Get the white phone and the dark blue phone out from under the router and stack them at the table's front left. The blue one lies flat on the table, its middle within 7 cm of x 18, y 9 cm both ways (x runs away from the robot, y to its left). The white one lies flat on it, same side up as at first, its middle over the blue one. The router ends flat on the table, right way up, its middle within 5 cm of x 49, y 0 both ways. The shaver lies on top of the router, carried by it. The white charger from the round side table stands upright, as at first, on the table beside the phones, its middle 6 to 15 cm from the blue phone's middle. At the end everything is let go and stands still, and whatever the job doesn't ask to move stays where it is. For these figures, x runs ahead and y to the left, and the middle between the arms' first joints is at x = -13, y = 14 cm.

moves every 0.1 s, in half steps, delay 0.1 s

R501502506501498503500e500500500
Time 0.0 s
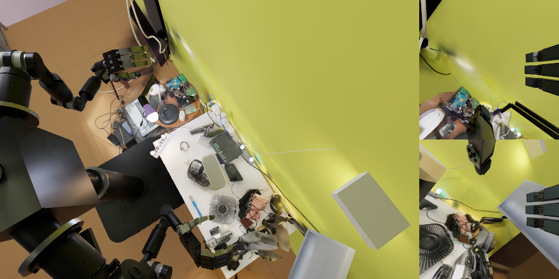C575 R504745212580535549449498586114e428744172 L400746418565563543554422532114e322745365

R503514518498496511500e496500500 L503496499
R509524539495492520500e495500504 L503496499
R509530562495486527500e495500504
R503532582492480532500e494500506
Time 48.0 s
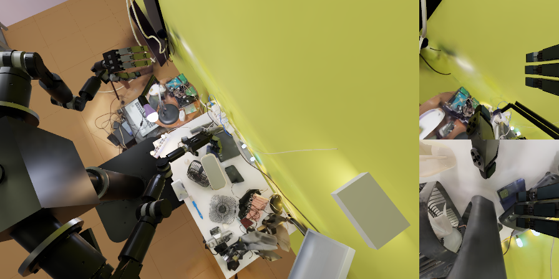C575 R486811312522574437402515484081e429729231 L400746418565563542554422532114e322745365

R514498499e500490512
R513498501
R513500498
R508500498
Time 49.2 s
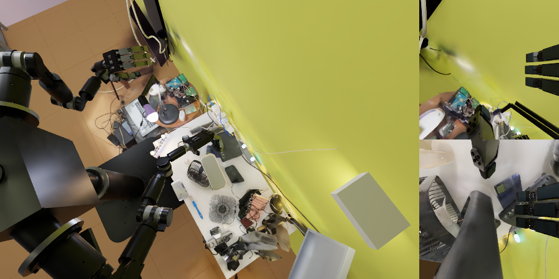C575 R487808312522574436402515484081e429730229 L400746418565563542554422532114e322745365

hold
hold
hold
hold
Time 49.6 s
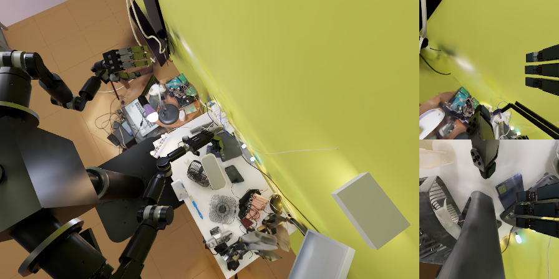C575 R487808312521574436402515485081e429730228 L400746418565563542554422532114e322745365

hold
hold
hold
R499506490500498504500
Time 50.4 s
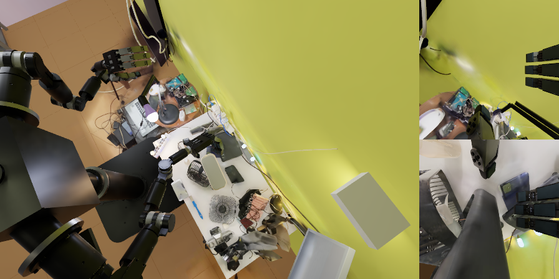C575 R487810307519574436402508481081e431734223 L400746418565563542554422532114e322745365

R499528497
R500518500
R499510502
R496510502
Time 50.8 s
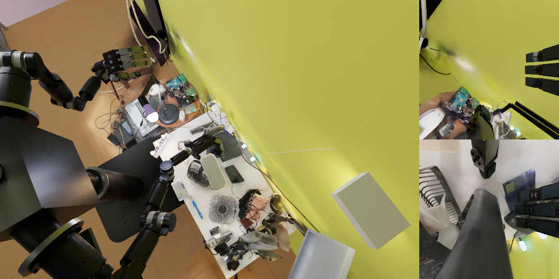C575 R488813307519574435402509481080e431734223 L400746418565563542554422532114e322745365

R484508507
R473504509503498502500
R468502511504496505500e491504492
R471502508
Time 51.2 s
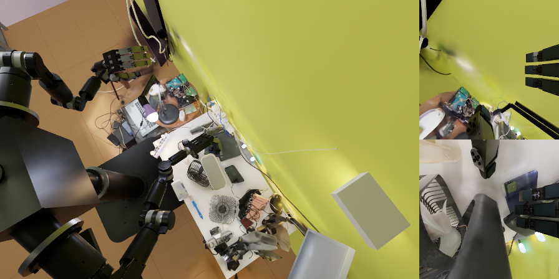C575 R484814309520575436402509480081e430734224 L400746418565563542554422532114e322745365

R480502506502498501500
R480502506
R479502508503498502500
R478502510
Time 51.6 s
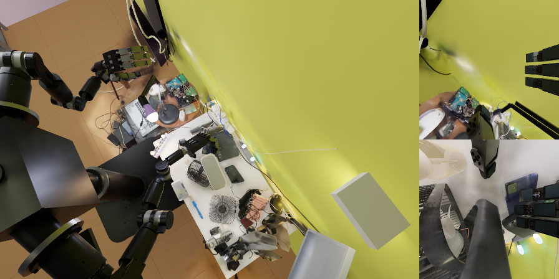C575 R480814310520576438403508479081e428734224 L400746418565563542554422532114e322745365

R480502506501498503500
R480502506
R482502506502498501500
R487502506
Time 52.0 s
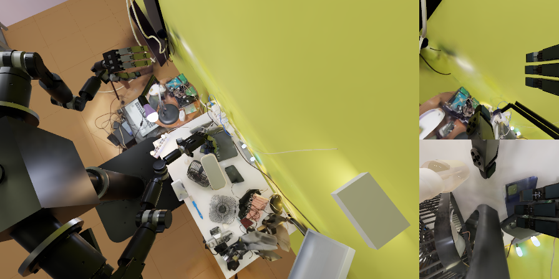C575 R477814311521576438403508478081e427733224 L400746418565563542554422532114e322745365

R492496502
R493490500
R496484500
R499476502
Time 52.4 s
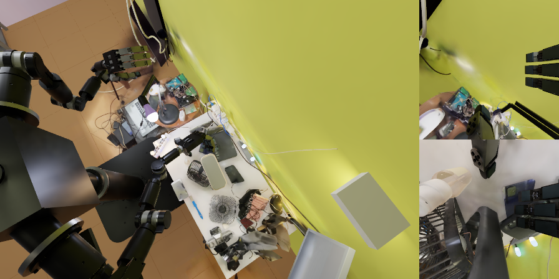C575 R475812312521576439403507477081e426734223 L400746418565563542554422532114e322745365

R500474500
R498480499
R498492499
hold
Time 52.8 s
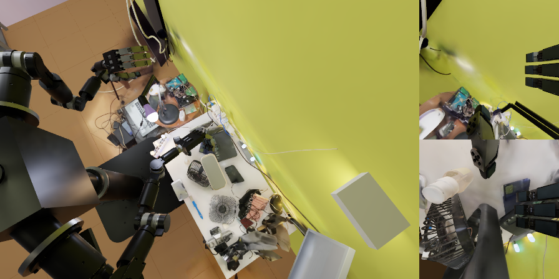C575 R474808312520577439403507477081e425735221 L400746418565563542554422532114e322745365

hold
hold
R509506494499504497500
R519510488499508494500
R523508486497508493500
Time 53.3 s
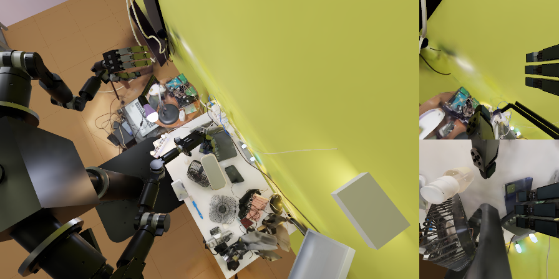C575 R476809311519576438403508479081e425735221 L400746418565563542554422532114e322745365

R522508488497506493500
R520506491499506494500
R514504490499506494500
R510506487499504494500
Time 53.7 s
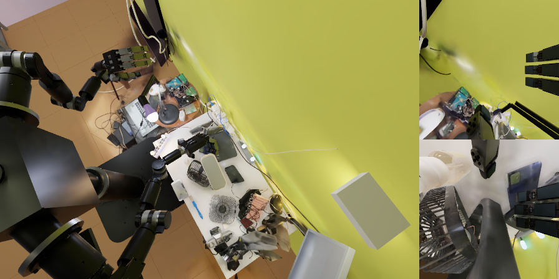C575 R480811308519574436402512485081e427733224 L400746418565563542554422532114e322745365

R517504492
R525500497498502499500
R528500501
R525500501
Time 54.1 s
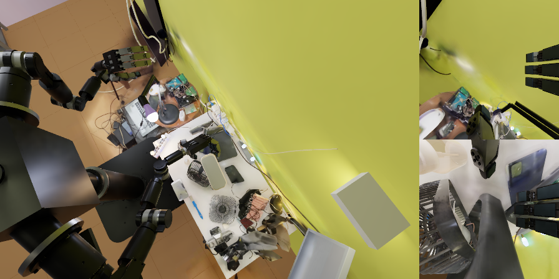C575 R485811307520573435402514486081e428733225 L400746418565563542554422532114e322745365

R514500499
R513500498499502497500
R515500498
R517498499
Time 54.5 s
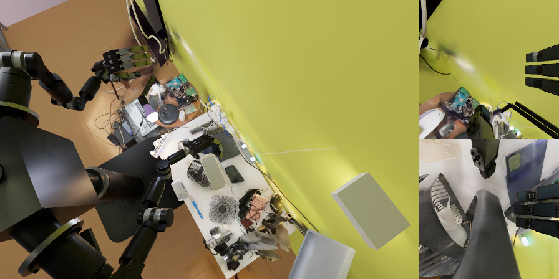C575 R488811306519573435402514487081e430732226 L400746418565563542554422532114e322745365

R514500499
R513500498
R513500498500502500500
R512500500
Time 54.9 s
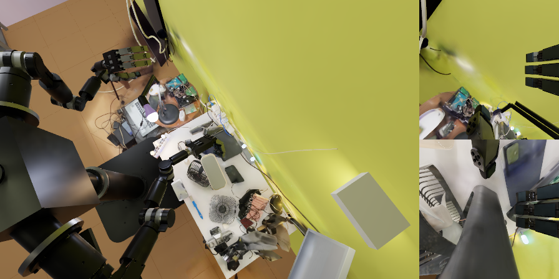C575 R491811306520573434402515487081e431732226 L400746418565563542554422532114e322745365

R509498501
R498490499
R487482499
R481480500
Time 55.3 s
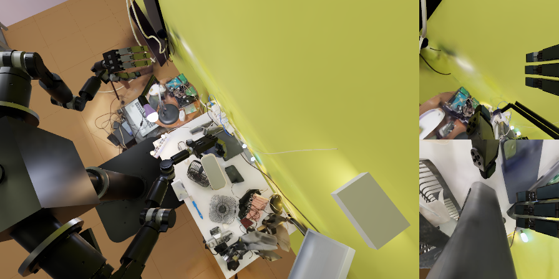C575 R491809306520573434402515487081e431732225 L400746418565563542554422532114e322745365

R488490500
R496498500
hold
hold
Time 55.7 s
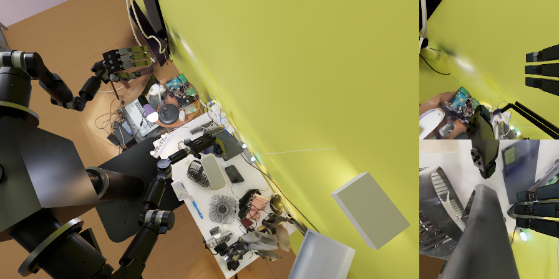C575 R489808306519573435402515487081e430733224 L400746418565563542554422532114e322745365

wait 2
R489504503501500503500
R478506505501500506500
R474508508502498508500
R474508508502498508500
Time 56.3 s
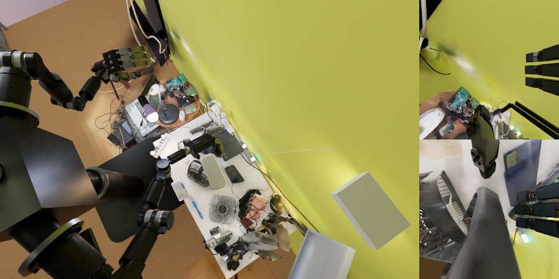C575 R486809307517574435401512488081e429733224 L400746418565563542554422532114e322745365

R472508507502498508500
R474508508503498507500
R486516503
R497524501
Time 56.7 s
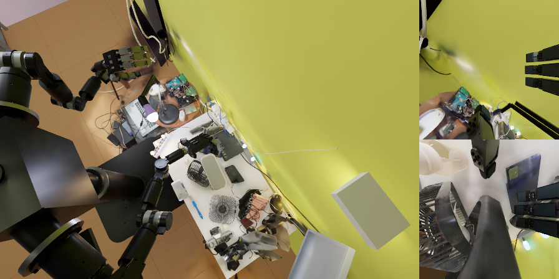C575 R482811308514576437401508487081e428733224 L400746418565563542554422532114e322745365

R499518502
R499512502
R496510502
R486506503
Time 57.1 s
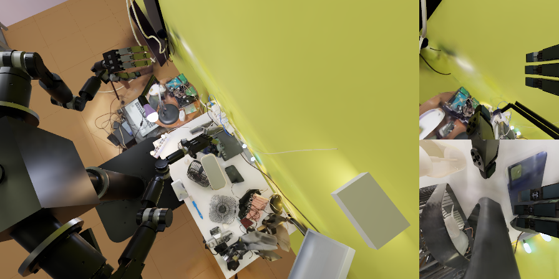C575 R483813308515575436401509487080e428732226 L400746418565563542554422532114e322745365

R475502506502502504500
R474500505
R476502504
R479502504503500502500
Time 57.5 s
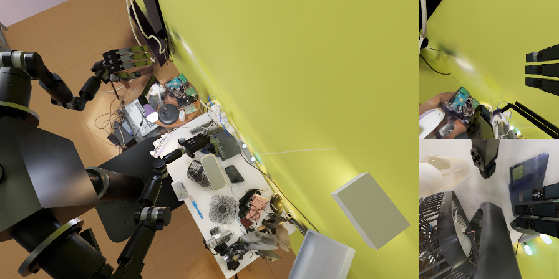C575 R479814309514576437401508487081e426731227 L400746418565563542554422532114e322745365

R483500504
R485502502
R486502501
R485502502499498502500
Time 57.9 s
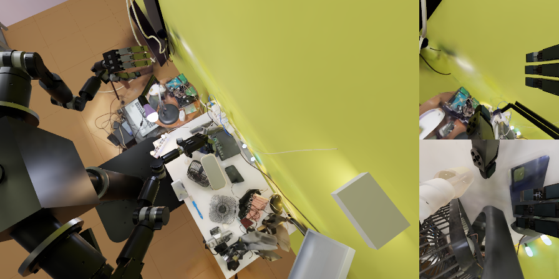C575 R475814309514577438401507488081e424731227 L400746418565563542554422532114e322745365

R486502501500496500500
R486502501
R488502500
R490502501
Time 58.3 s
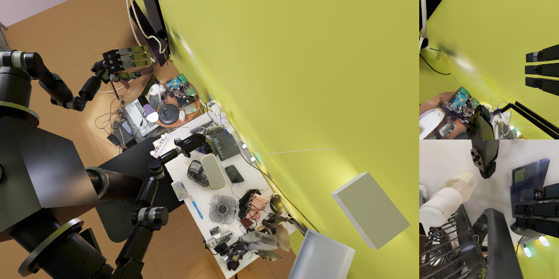C575 R473814309515577438401508486081e423732226 L400746418565563542554422532114e322745365

R490502501501498503500
R492502502
R493502500
R493502500
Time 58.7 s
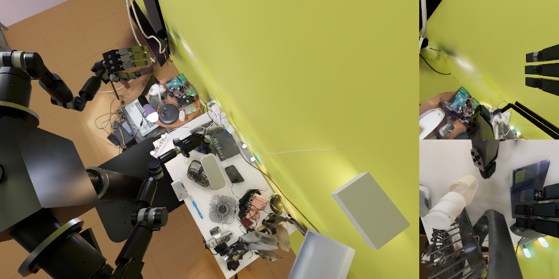C575 R471814310515577438401507485081e423732225 L400746418565563542554422532114e322745365

R493502500500498500500
R493502500
R493502500
R494502501
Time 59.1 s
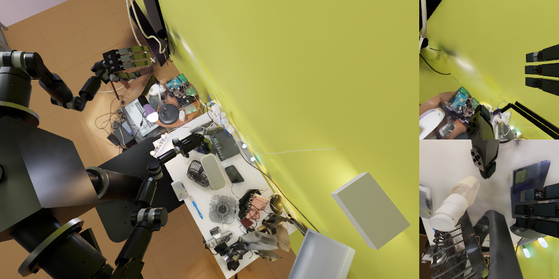C575 R470814310516577438402507484081e422732225 L400746418565563542554422532114e322745365

R493502500
R492502502
R492502502502498501500
R493502500
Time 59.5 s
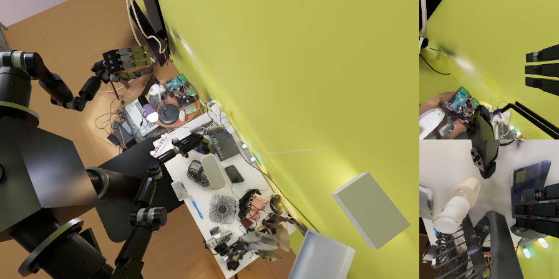C575 R469814310516577438402507484081e422732225 L400746418565563542554422532114e322745365

R494502499
R493502500
R494502501
hold
